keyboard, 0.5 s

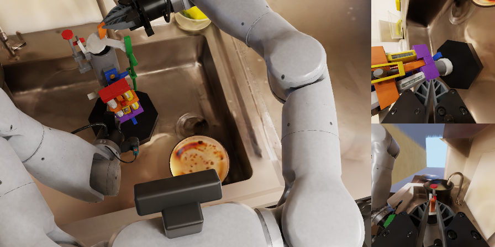R -179 683 583, -93 20 -32, -32 0 95, 10. L -193 944 474, 2 53 85, -4 85 -52, 0. Camera 1115, 0 90 44, 100 0 0

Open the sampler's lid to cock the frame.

R> a8 r6 s4 l1 x10
